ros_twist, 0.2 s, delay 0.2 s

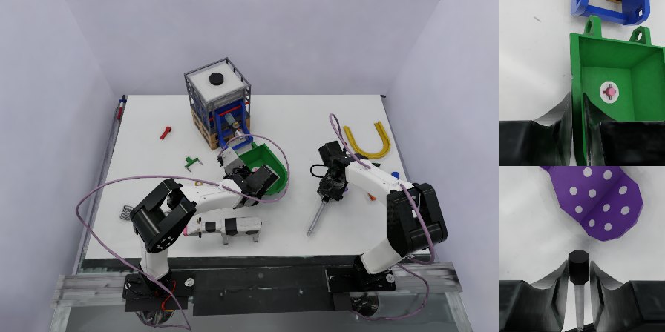R 270 -241 44, 24 -16 -96, -53 -85 1, 22. L 338 52 80, 82 24 -52, 46 -81 35, 10. Camera -169 60 981, 52 -3 -86, -3 -100 2

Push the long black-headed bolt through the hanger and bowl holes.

right_twist: {linear: {x: 0.000, y: 0.001, z: -0.002}, angular: {x: 0.00, y: 0.00, z: 0.00}}
right_gripper: {position: 0.000}
left_twist: {linear: {x: 0.000, y: 0.000, z: 0.000}, angular: {x: 0.00, y: 0.00, z: 0.00}}
left_gripper: {position: 0.000}
